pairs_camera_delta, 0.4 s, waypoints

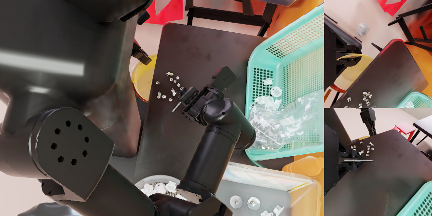R 73 -28 1032, -19 -11 98, 70 68 21, 3. L -56 -178 1170, 51 34 79, 43 69 -58, 7. Camera 990, 0 -32 -95

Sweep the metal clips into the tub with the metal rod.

R: position x=-6 y=-2 z=+3 rotation rx=-0.1 ry=-0.2 rz=+0.0 grip=-3 | L: position x=+1 y=+0 z=-1 rotation rx=-0.1 ry=+0.2 rz=-0.1 grip=-7
